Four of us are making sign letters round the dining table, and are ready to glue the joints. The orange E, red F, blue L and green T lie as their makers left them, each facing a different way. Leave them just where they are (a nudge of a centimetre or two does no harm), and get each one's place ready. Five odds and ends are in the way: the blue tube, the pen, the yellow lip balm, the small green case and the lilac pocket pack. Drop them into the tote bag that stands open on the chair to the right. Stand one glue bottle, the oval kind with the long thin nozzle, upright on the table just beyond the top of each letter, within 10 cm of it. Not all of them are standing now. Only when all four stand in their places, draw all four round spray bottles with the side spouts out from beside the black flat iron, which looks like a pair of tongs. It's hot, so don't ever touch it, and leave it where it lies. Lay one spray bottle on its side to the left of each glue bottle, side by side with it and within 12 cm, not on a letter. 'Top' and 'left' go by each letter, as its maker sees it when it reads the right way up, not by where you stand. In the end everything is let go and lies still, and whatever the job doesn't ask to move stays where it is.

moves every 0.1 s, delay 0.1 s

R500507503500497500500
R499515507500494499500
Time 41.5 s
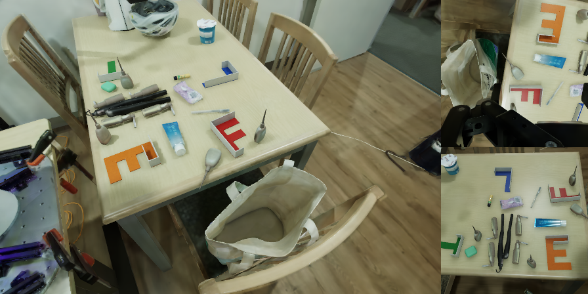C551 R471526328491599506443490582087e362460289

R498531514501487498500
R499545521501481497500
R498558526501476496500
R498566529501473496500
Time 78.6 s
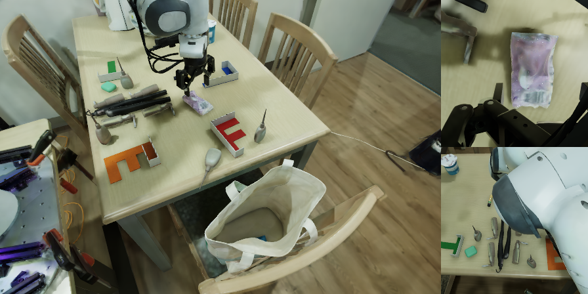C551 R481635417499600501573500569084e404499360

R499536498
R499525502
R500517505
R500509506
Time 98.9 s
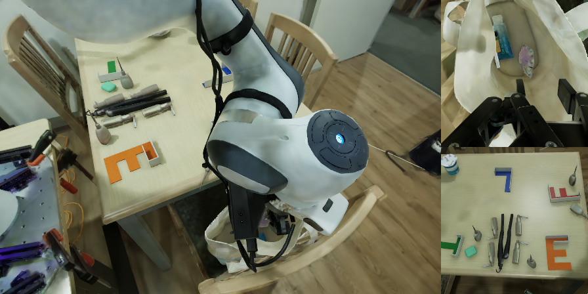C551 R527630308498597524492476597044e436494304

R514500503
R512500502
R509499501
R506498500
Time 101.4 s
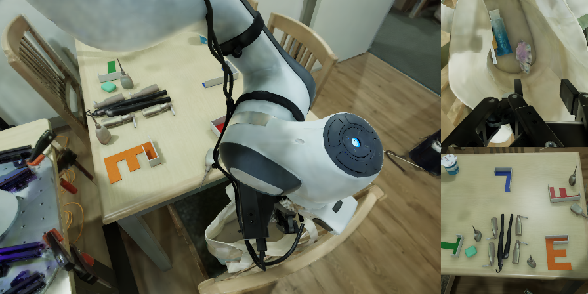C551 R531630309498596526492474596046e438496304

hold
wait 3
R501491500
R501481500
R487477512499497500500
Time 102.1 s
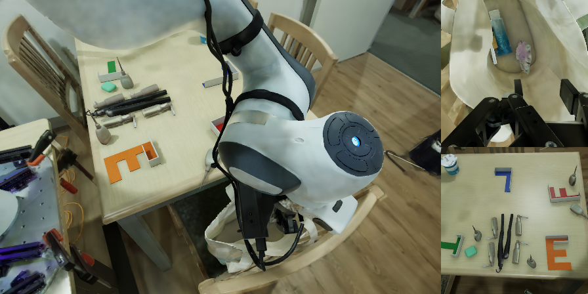C551 R531629309498597526492474596046e437494304

R473477525499495500500
R452483543498492500500
R439488556497489499500
R431492563497488497500
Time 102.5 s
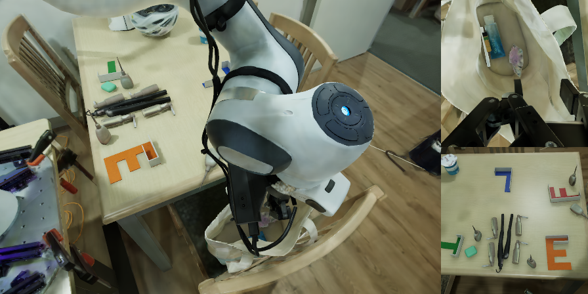C551 R525624315496597526487474596046e432489306

R428495564497487497500
R427495561497487496500
R429494558497487496500
R430494557497488496500
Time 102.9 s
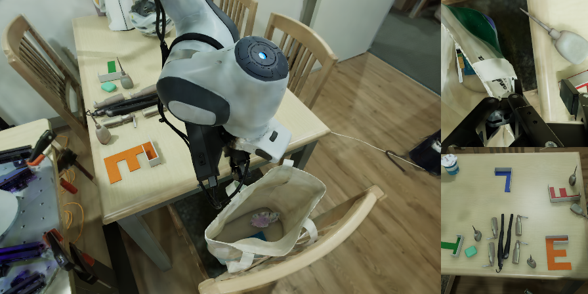C551 R504623336493597523474476594046e423480313

R432493557497488496500
R433493558497488496508
R435493558498488496508
R436494559498488496510
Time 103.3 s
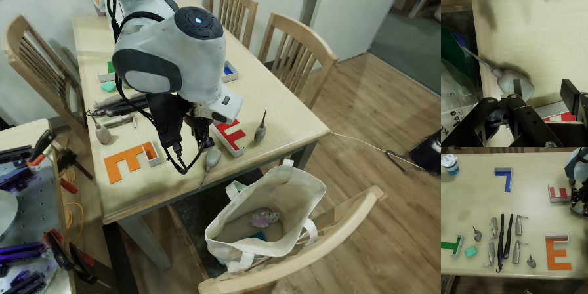C551 R482623355492598520461479590051e413474318

R437494559498488496500
R438495559498488496508
R439495560499488496505
R440495561499489496507
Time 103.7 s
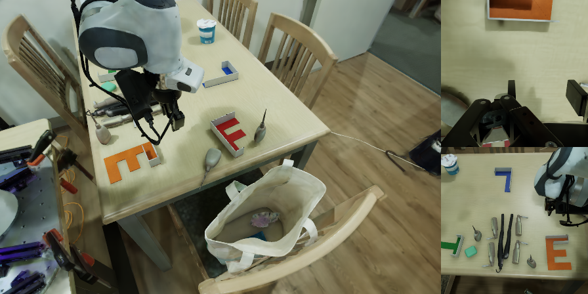C551 R462622374490598516449481584061e404470323

R440495561499489496500
R440495562499489496506
R440496564500488497500
R440496565500488497505
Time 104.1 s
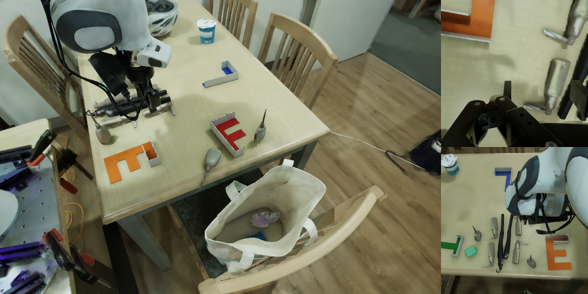C551 R441621392490599513438484577068e397469329

R441497566500489498500
R443497569500489498500
R443498572500489499500
R442501573500488500500
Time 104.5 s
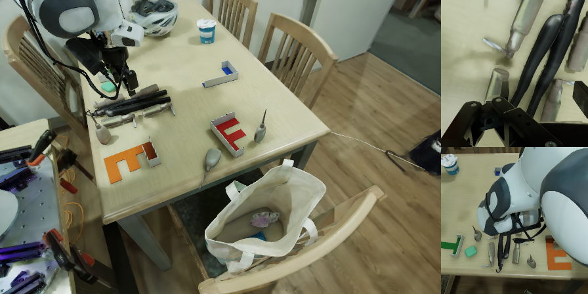C551 R421619409490599511428486568072e391470334

R440505574499488501500
R444508570498489501500
R447510567498490501500
R460514556498492501500
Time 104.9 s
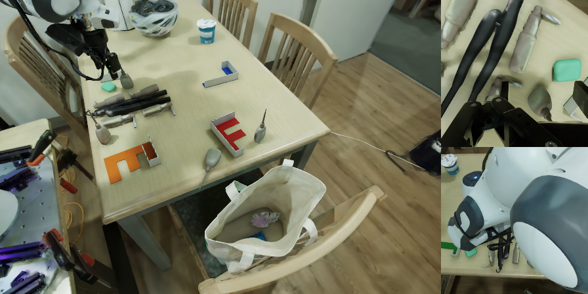C551 R402618427490599509420487558072e386472341

R470518546498495501500
R485521532498497501500
R494523523
R500519516
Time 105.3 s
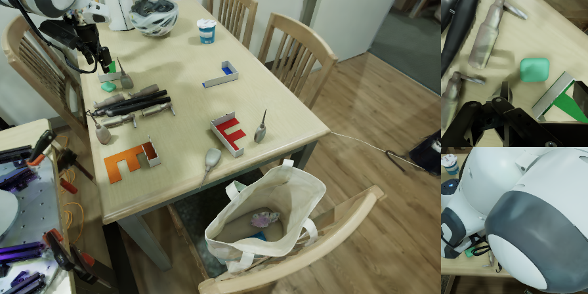C551 R392621437490599508416487553072e384476348

R501513514
R502509514
R502506513
R502505513
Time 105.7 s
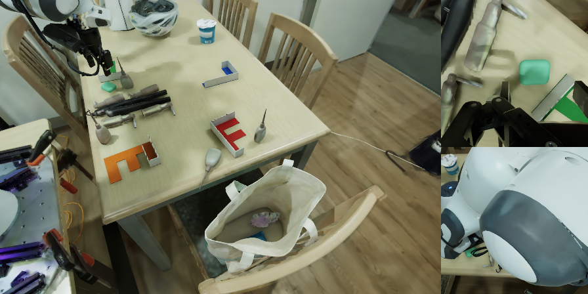C551 R392623438489599507416487553072e385479350

R502505512
R501505510
R501505507
R500504503
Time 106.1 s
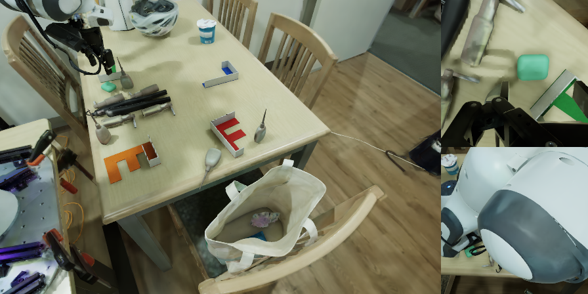C551 R392624441489599507416487553072e386480352

hold
hold
R499498499
R500497498
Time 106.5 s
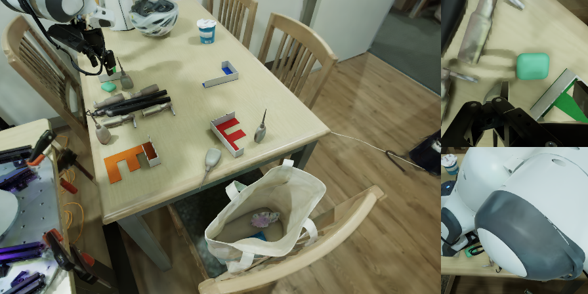C551 R392625441489599507416487553072e386481353

R500497498
R500497498
R500497498
R500497498
R500497498
R500497498
R500498498
R500498498
R500499498
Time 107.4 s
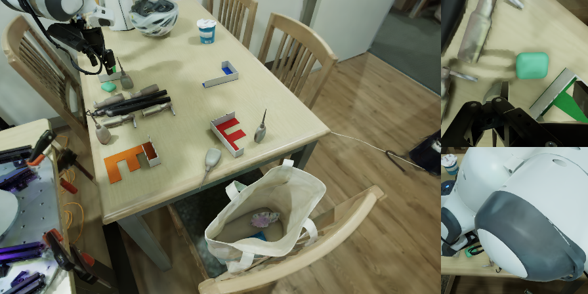C551 R392625442489599507416487553072e386481353

R500500498
R500501497
R500501497
R500501498
hold
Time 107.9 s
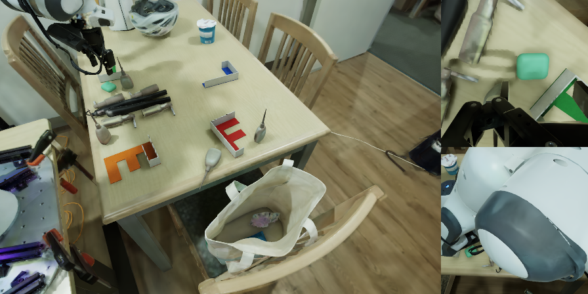C551 R392625441489599507416487553072e386481353

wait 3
R499507501
R498514502
R497529503
R496542506501501500500
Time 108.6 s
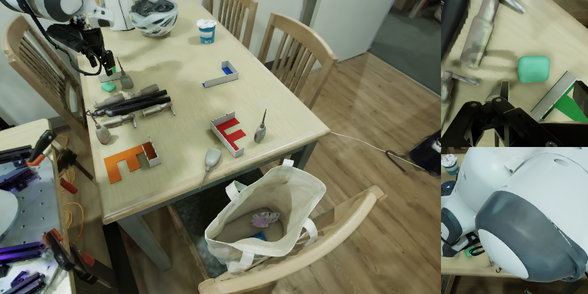C551 R392625440489599506416487553072e386481353

R495549508
R495550510
R497543513
R498535515
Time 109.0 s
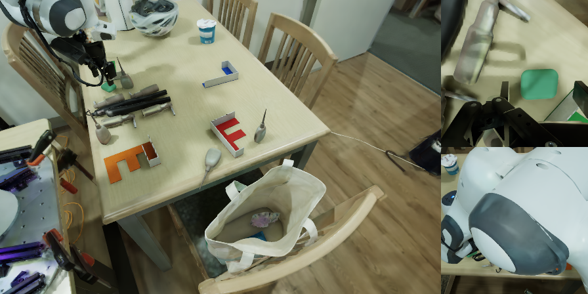C551 R390636438488599505416487553072e387486357

R500527517
R501523516
R501517515
R501514514
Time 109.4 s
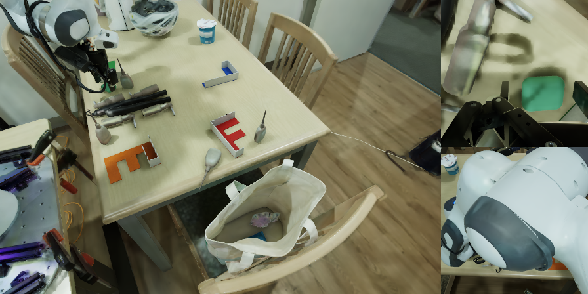C551 R390642439488599505417487554072e387490361

R501511513
R501510513
R501510512502500500460
R501510511502500500460
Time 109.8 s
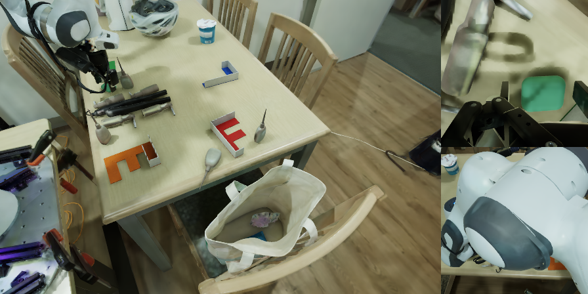C551 R390642439488599505417487554071e387491361

R501510510502500500460
R500508507501500500460
R500505504501500500460
R499505502500500500460
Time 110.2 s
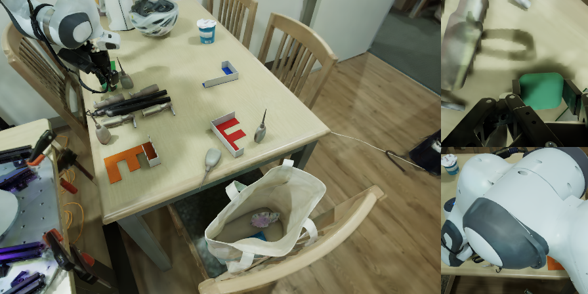C551 R390643442489599507417487553051e388492362

R499505500500500500460
R499505499
R499505499
R499505499
R499505499
R499505499
R498501497
R497496495
R496485492
R495473490
R508460476500502500490
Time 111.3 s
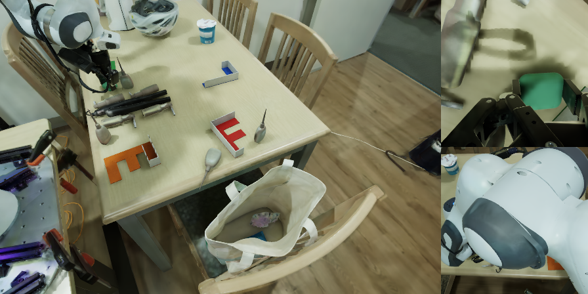C551 R390643443489599508416486553051e388492362

R522448462499503500490
R540442444499504500490
R554441430498505501490
R561445420498505502490
